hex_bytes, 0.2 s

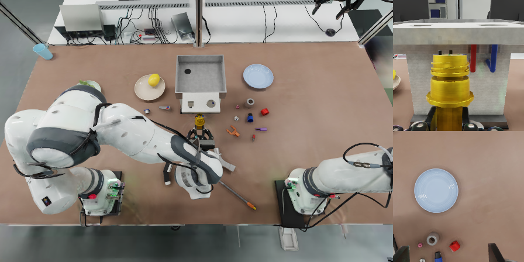R 495 447 642, -2 100 6, 97 4 -25, 84. L 9 776 319, -1 22 98, 100 1 1, 27. Camera 937, -1 94 35, 100 1 0

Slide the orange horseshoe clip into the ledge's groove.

80080080080080080001580F8BE83F80E8C6801FE9
